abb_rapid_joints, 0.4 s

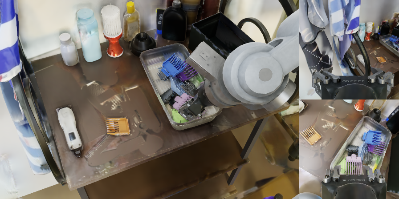R joints -147 -74 92 117 140 -13 67, 424 23 69, 49 8 -87, 51 -83 22, 57. L joints 141 -54 -114 -122 -52 34 52, 304 464 235, 77 -29 -56, -37 -93 -3, 102. Camera 23 252 703, 56 -19 -81, -32 -95 0
T_ROB_R: MoveAbsJ [-146.6,-74.5,92.3,117.0,139.8,-12.6,66.7], vmax, fine, tool0;
T_ROB_R: g_MoveTo 57.3;
T_ROB_L: MoveAbsJ [141.1,-53.8,-113.7,-122.3,-51.6,33.7,51.7], vmax, fine, tool0;
T_ROB_L: g_MoveTo 101.8;

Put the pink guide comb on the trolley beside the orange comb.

T_ROB_R: MoveAbsJ [-147.3,-74.6,91.7,116.2,140.0,-11.9,67.1], vmax, fine, tool0;
T_ROB_R: g_MoveTo 57.4;
